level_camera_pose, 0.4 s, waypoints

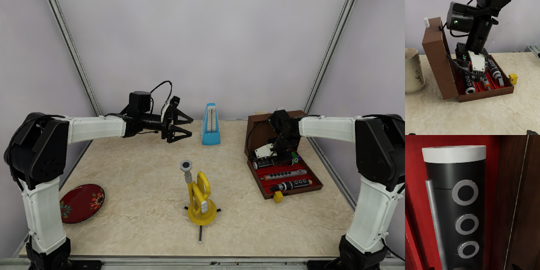R 302 603 571, 1 95 32, -19 -31 93, 53. L -49 424 555, 99 15 -2, -2 0 -100, 73. Camera 659, 0 64 77, 100 0 0
R575651393501595532481469593053 L488606389599515498498500400073

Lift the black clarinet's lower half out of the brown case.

R576656393502596529480472594054 L488606389599515497497500400074
